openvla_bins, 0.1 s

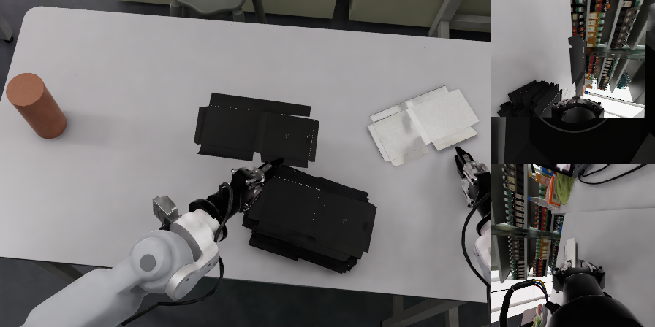R 433 -18 1176, -16 -68 71, 19 69 70, 24. L 62 -4 1028, 69 -51 51, 7 -66 -75, 0. Camera 1117, 0 -36 -93

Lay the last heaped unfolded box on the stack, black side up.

128 128 128 128 128 128 70 131 139 121 129 131 134 0
